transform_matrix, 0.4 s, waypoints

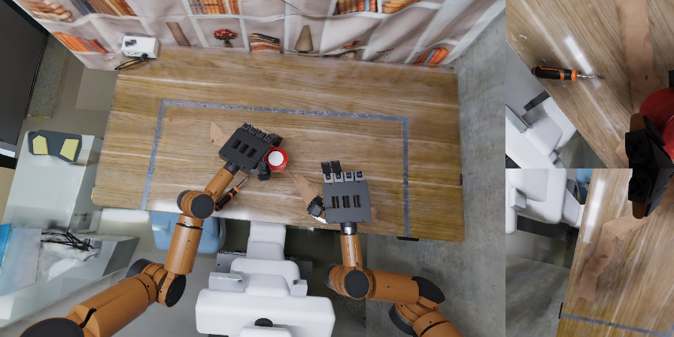R 521 -160 153, 7 2 -100, -88 48 -5, 97, tips -95 -63 158, -137 -164 150, -112 -184 149, -37 -90 43, -19 -109 35. L 611 48 115, -24 -31 -92, 95 11 -29, 53, tips -85 68 153, -130 153 141, -73 134 148, -37 90 42, -19 109 35. Camera 408 75 1059, 18 2 -98, 9 -100 -1
right matrix: -0.474 -0.878 0.070 0.521 -0.879 0.476 0.016 -0.160 -0.048 -0.054 -0.997 0.153; gripper: 0.097; thumb: -0.095 -0.063 0.158; index: -0.137 -0.164 0.150; middle: -0.112 -0.184 0.149; ring: -0.037 -0.090 0.043; little: -0.019 -0.109 0.035
left matrix: -0.191 0.951 -0.245 0.611 0.943 0.109 -0.313 0.048 -0.271 -0.291 -0.917 0.115; gripper: 0.053; thumb: -0.085 0.068 0.153; index: -0.130 0.153 0.141; middle: -0.073 0.134 0.148; ring: -0.037 0.090 0.042; little: -0.019 0.109 0.035

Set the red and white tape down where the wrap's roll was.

right matrix: -0.505 -0.848 0.160 0.564 -0.771 0.526 0.358 -0.085 -0.388 0.057 -0.920 0.166; gripper: 0.096; index: -0.138 -0.165 0.150; middle: -0.113 -0.185 0.149; ring: -0.038 -0.091 0.042; little: -0.019 -0.109 0.036
left matrix: -0.187 0.951 -0.246 0.607 0.944 0.105 -0.313 0.028 -0.272 -0.291 -0.917 0.116; gripper: 0.048; thumb: -0.085 0.068 0.152; index: -0.130 0.153 0.140
